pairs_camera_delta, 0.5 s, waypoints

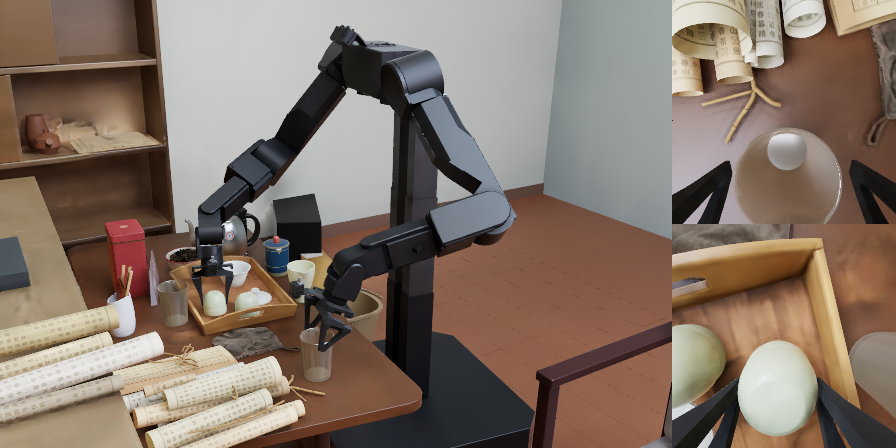R -310 194 1784, 6 100 0, -98 6 -17, 56. L -43 241 1506, -42 89 16, -34 -32 88, 91. Base. Camera 838, 0 -94 -34

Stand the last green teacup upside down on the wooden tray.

R: position x=+2 y=+9 z=+1 rotation rx=+0.2 ry=-0.1 rz=-0.3 grip=+16 | L: position x=+2 y=+15 z=+5 rotation rx=+0.4 ry=-0.1 rz=-0.5 grip=-33 | base forward=+0 left=+0 turn_left=+0.0
